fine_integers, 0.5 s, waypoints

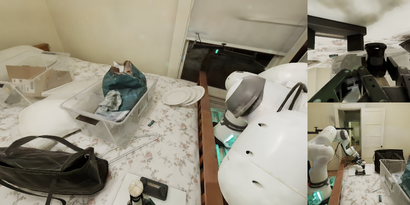R 401 444 93, 42 -73 -53, 87 49 2, 37. Camera 341 569 692, 16 -75 -64, -96 -26 7
40099,44397,9316,11137,18875,-5979,3695

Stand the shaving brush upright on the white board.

41044,45487,6916,10856,18899,-6266,28
